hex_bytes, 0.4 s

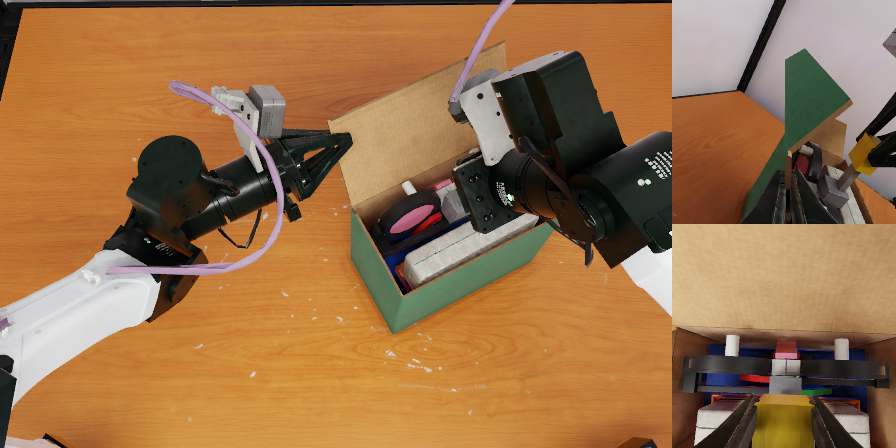R 130 600 311, -27 83 49, 88 1 47, 26. L -7 603 355, 89 0 46, 41 -46 -78, 2. Camera 850, -2 92 40, 100 2 0

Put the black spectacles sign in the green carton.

6C78069C2800800800FFF7FD7F77F67F97F47E5FFF
